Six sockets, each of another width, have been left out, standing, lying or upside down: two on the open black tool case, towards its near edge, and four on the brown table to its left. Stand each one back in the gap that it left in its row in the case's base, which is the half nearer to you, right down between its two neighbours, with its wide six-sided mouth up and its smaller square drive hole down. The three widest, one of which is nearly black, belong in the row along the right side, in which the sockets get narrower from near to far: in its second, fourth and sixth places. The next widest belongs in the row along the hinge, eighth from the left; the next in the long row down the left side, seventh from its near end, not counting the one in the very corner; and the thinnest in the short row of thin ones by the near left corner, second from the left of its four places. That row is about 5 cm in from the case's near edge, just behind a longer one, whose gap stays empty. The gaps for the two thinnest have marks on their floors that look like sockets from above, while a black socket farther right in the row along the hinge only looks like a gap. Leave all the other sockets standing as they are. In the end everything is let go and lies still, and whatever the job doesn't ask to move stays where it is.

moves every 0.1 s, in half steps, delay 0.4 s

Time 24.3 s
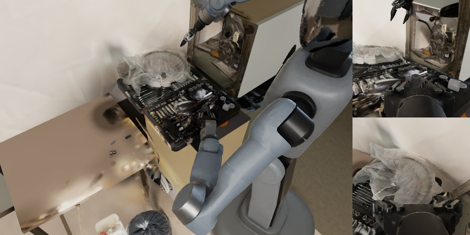C549 R511681544453584527552502585103e630580512 L537723467501518598600502498022e514672313

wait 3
L500500500500504528490
L500500500500510555490
L500500500500514581490
L496500499501518601490
L498500500500518607490e502502498
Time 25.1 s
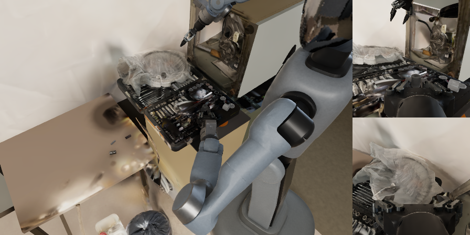C549 R511681544453584527552502585103e630580512 L537723467501518598599510497022e514672313

L496500499500518607490e505504497
L498500500503518606490
L498500500502520607490
L498502500500520607490
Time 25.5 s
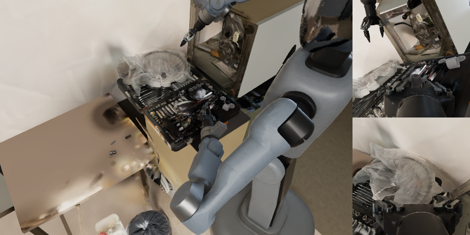C549 R511681544453584527552502585103e630580512 L537723467501518598576564487022e513671314

L494502499500518607490e491492505
L496502499500518607490e495496503
L496502499500518607490
L498500500502520607490
